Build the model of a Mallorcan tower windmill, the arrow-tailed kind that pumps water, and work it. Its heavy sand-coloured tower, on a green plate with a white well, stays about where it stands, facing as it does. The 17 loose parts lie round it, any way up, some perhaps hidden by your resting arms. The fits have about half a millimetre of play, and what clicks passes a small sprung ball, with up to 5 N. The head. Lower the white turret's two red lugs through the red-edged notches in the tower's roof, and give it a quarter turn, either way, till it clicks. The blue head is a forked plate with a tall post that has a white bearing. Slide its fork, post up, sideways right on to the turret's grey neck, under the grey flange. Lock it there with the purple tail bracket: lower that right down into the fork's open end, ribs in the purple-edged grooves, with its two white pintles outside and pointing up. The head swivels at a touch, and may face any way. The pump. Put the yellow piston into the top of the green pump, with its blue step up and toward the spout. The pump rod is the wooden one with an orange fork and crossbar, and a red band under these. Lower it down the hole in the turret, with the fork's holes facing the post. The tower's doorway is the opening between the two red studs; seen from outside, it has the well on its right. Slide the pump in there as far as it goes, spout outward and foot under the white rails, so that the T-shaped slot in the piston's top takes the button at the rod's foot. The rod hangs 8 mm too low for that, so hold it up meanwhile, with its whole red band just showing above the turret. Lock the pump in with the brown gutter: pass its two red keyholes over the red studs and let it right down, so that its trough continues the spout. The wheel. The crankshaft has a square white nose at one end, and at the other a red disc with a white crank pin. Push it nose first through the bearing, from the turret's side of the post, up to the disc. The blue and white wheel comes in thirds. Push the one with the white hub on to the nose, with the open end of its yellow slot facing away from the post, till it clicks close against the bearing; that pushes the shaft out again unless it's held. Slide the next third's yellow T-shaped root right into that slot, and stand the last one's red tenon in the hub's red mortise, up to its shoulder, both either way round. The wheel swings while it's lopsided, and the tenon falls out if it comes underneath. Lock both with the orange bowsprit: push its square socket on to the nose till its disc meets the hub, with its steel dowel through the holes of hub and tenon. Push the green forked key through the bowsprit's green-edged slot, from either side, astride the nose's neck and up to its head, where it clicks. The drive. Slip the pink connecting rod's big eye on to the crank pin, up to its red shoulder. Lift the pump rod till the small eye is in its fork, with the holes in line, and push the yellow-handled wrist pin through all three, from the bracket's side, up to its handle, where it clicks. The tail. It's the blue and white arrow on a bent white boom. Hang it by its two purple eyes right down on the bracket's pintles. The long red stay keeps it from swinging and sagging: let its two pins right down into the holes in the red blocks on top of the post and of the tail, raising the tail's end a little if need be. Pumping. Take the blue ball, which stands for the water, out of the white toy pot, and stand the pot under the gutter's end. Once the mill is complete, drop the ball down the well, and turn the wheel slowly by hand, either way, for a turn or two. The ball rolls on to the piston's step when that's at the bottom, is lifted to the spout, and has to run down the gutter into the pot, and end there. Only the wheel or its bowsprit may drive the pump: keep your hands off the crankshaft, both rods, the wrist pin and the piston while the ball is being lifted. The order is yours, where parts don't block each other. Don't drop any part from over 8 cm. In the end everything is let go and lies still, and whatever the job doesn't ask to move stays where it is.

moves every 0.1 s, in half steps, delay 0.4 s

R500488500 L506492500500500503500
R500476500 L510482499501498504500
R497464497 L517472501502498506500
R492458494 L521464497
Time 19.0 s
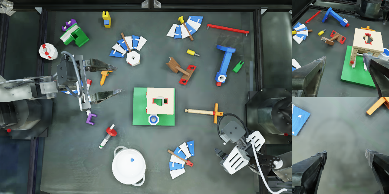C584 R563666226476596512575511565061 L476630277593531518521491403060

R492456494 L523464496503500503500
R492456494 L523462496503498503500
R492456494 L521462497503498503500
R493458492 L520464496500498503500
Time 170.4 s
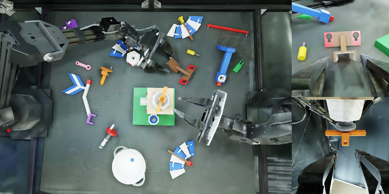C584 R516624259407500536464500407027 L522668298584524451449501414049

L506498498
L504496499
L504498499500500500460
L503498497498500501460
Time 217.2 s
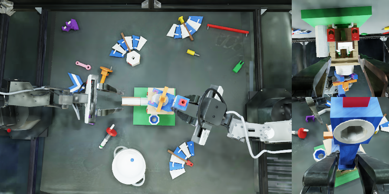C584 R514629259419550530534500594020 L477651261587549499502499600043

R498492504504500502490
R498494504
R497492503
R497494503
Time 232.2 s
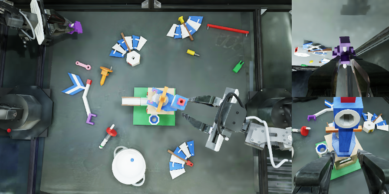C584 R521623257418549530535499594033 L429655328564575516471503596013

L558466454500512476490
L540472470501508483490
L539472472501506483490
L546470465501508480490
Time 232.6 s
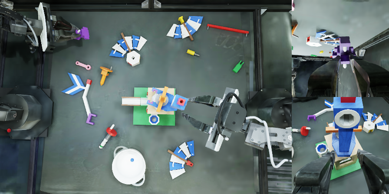C584 R521623257418549530535499594033 L438651320573567512479506598013

L557466456499512477490
L542472472498508483490
L542472472500506482490
L546470465500508479490
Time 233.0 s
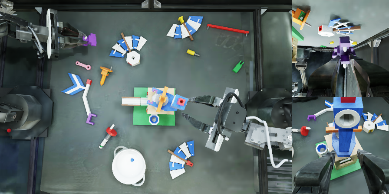C584 R521623257418549530535499594033 L446648312580559506487507599013

L558464454500512476490
L540474470498508483490
L540474470498506483490
L546470468499508480490
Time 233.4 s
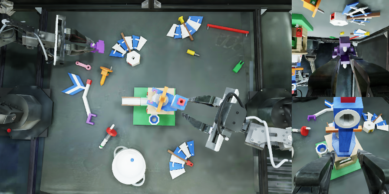C584 R521623257418549530535499594033 L454644304586551500495508600013

L558468454499512477490
L542476469498508483490
L540478470497506484490
L547472469497506481490
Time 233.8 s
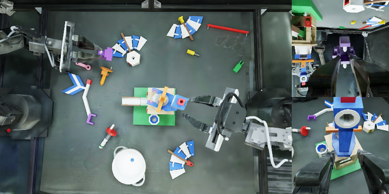C584 R521623257418549530535499594033 L462640297591542494504507600013

L558470454496512477490
L542476472498508483490
L541474475498506483490
L550466472500508479490
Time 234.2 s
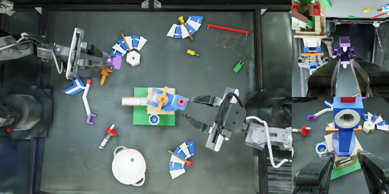C584 R521623257418549530535499594033 L470636289594533488511506599013

L562462459499512474490
L567458455499514474490
L567456458499512474490
L551464474500508479490
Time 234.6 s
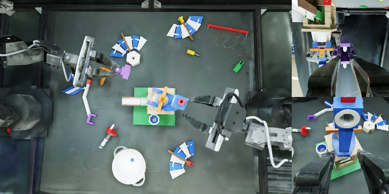C584 R521623257418549530535499594033 L477634281595524480519506598013

L547464478499506480490
L544466483499506480490
L538470486498506483490
L535470488500504484490
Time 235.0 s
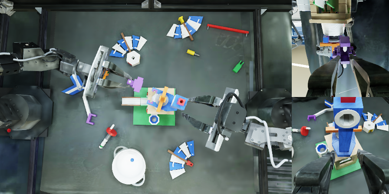C584 R521623257418549530535499594033 L486630272595514472528503596013

L532472491501504486490
L529474493499502487490
L521476497498502489490
L515486505499500490490
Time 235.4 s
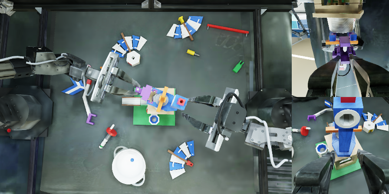C584 R521623257418549530535499594033 L492628267594506467533502594013

L511494509501498492490
L509496511500498494490
L509498511
L508500509
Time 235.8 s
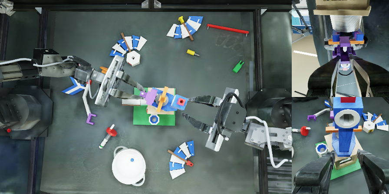C584 R521623257418549530535499594033 L495627264593502464536500593013

L506494510500498494490
L506488510500498494490
L506488510
L506488510
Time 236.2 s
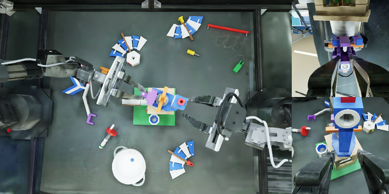C584 R521623257418549530535499594033 L495629264594502465535500594013

L506488510500498494490
L506488510
L506488510
L504490507
L502494506
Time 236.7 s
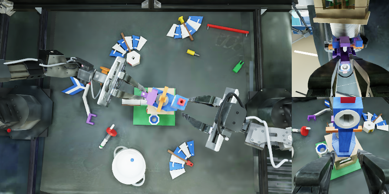C584 R521623257418549530535499594033 L496629264594502465535500594013

L501496504
hold
hold
hold
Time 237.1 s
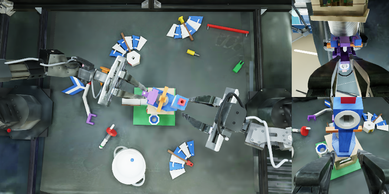C584 R521623257418549530535499594033 L496628265594500465535499594013

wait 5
L498504501497502500490
L495510504493504501490
L497510505494504502490
L498506501
hold
hold
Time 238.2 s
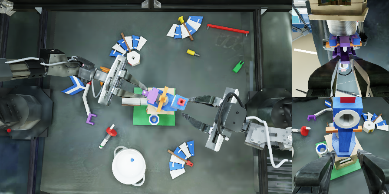C584 R521623257418549530535499594033 L496628266593499465535500593013

hold
hold
hold
hold
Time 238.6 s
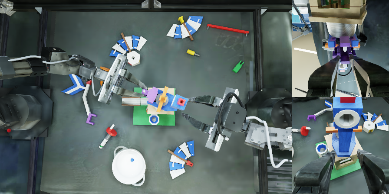C584 R521623257418549530535499594033 L496629266593500464536501593013

hold
L499504498
L499508498499502498490
L500506500
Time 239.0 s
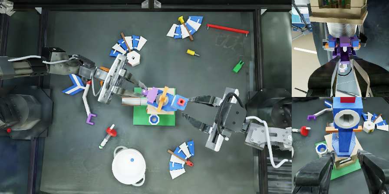C584 R521623257418549530535499594033 L496629266593500464536502593013

hold
hold
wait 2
L500502503503500500490
L501506502
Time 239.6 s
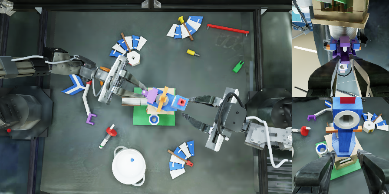C584 R521623257418549530535499594034 L496630266593499463537503593013

L501508502504498502490
L500510500
L500506500
L499506498
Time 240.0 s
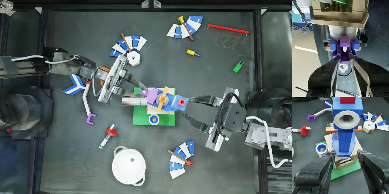C584 R521623257418549530535499594034 L496630266593499463537502593013

L499506498
L499506498
L499504498
L499504498
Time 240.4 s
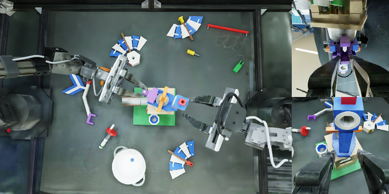C584 R521623257418549530535499594034 L496631266593500463537500593013

hold
L500504497
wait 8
L500506500
L500512500
L502512499500502503490
L500512497
L499510496501502504490
L499510496
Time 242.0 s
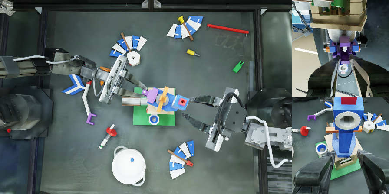C584 R521623257418549530535499594034 L496632266593500463537500593013

L498514494502504506490
L498512494503504503490
L499512496
L499512496
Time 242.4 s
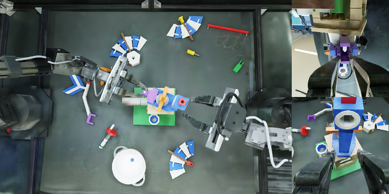C584 R521623257418549530535499594034 L496633266593501463537501593013

L499510496
L499510493
L499510493
L499510496
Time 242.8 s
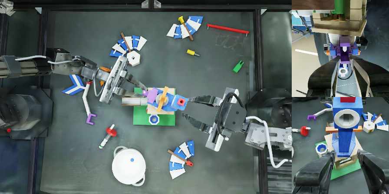C584 R521623257418549530535499594034 L496633266593501463537500593013

L499510496
L499508496
L499510496
L499510493
L499508496
L499510496
L500504497
L500498500503500503490
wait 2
L500500500501500502516
L499500498500500500516
L500498497500502500512
L500492497
L500494497
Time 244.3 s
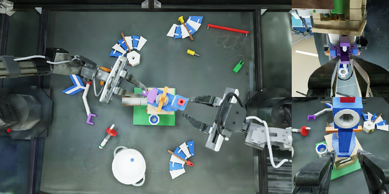C584 R521623257418549530535499594034 L496634266593503463537500593015

L500492500
L500494500
L487494506
L474494510
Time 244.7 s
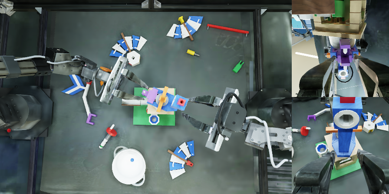C584 R521623257418549530535499594034 L496635266593504463537500593027

L476494513
L476496515
L476496513
L476496513
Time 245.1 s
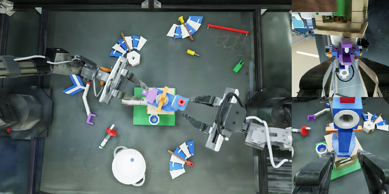C584 R521623257418549530535499594034 L495634265592504462538500592027

L478496511
L479498510
L481498511
L481498511
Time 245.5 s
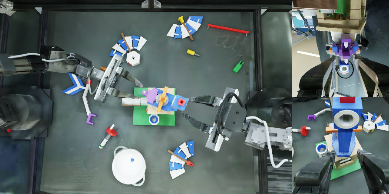C584 R521623257418549530535499594034 L491634267592503462538500592027

L482496510
L488498508
L494498505
L495498504
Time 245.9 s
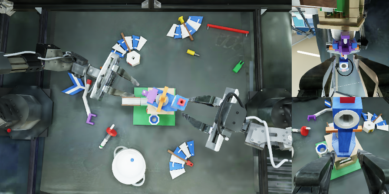C584 R521623257418549530535499594034 L489634268592503462538500592027

L495500504
L495498504
L495498504
L498498504
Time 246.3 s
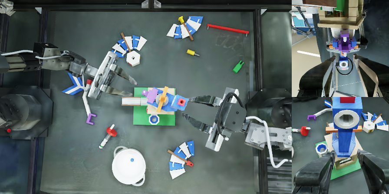C584 R521623257418549530535499594034 L487633269592503462538500592027

hold
hold
hold
R497500487503496497500
R495500476508492493500
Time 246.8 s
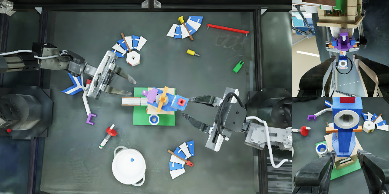C584 R521623257418549530535499594034 L487633270593503463537500593027

R491498465511488491500
R489496460511486491500
R491496471506492495500
R492496473506492495500
R492496470508490493500
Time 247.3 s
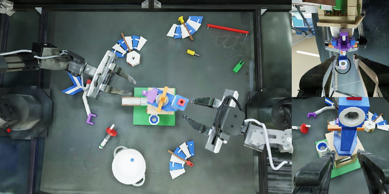C584 R521624254419551530531494595034 L487633270593503463537500593027

R491494463509486492500
R490494458509486492500
R490494464506488492500
R491496463506488492500
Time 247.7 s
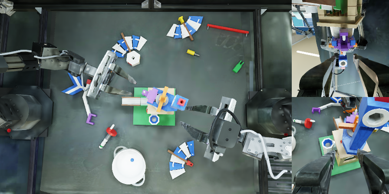C584 R520624250420554528526488596034 L487633269593503463537500593027

R493494464508488493500
R491496460509486492500
R491496460509486492500
R491496463508488491500
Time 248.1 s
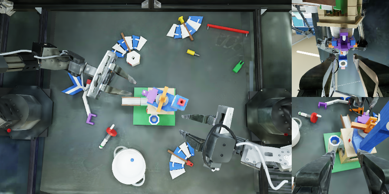C584 R519624244422557525518482597034 L487633269593503463537500593027

R493496461508488491500
R493496464508488491500
R491494460509486492500
R491496460509486492500
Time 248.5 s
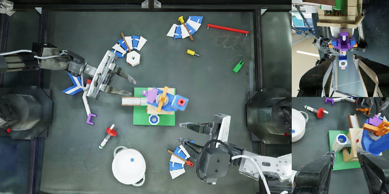C584 R518625238424560523509475596034 L487633269593503463537500593027

R493496464506488495500
R491496465508488493500
R488498465508486491500
R487500464509484489500
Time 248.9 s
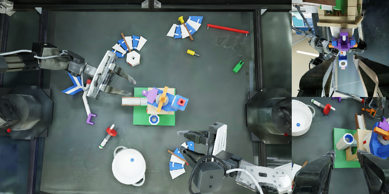C584 R517625234426564522501469595034 L487633269593503463538500593027

R486500462509486489500
R483502465509484489500
R478504469511484491500
R476506473509484489500
